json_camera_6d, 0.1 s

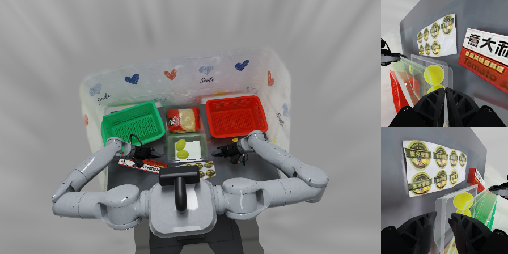R 130 151 1181, -81 32 49, -58 -33 -74, 22. L -167 159 1172, 81 21 55, -58 41 70, 0. Camera 1195, -2 -46 -89
{"right": {"position": [0.130, 0.151, 1.181], "rotation": [0.077, 0.889, -0.452, -0.582, -0.328, -0.744], "gripper": 0.022}, "left": {"position": [-0.167, 0.159, 1.172], "rotation": [0.073, 0.887, -0.455, -0.584, 0.408, 0.702], "gripper": 0.000}}

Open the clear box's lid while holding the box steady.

{"right": {"position": [0.116, 0.163, 1.196], "rotation": [0.068, 0.885, -0.460, -0.560, -0.348, -0.752], "gripper": 0.022}, "left": {"position": [-0.154, 0.165, 1.184], "rotation": [0.081, 0.883, -0.461, -0.562, 0.423, 0.711], "gripper": 0.000}}
